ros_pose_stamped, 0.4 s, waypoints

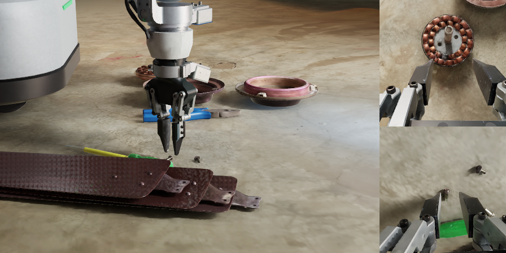R 265 -475 25, 0 0 -100, 71 -70 1, 23. L 217 157 196, 30 -30 -90, -70 -71 0, 45. Camera 228 -1454 363, 7 95 -29, 100 -7 0
right_pose: {position: {x: 0.2650, y: -0.4748, z: 0.0248}, orientation: {x: 0.922, y: 0.387, z: 0.001, w: 0.002}}
right_gripper: {position: 0.0226}
left_pose: {position: {x: 0.2168, y: 0.1572, z: 0.1962}, orientation: {x: 0.902, y: -0.372, z: 0.203, w: 0.084}}
left_gripper: {position: 0.0453}

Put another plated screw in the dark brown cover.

right_pose: {position: {x: 0.2644, y: -0.4717, z: 0.0186}, orientation: {x: 0.922, y: 0.387, z: 0.002, w: 0.001}}
right_gripper: {position: 0.0234}
left_pose: {position: {x: 0.2168, y: 0.1570, z: 0.1963}, orientation: {x: 0.903, y: -0.371, z: 0.202, w: 0.083}}
left_gripper: {position: 0.0462}
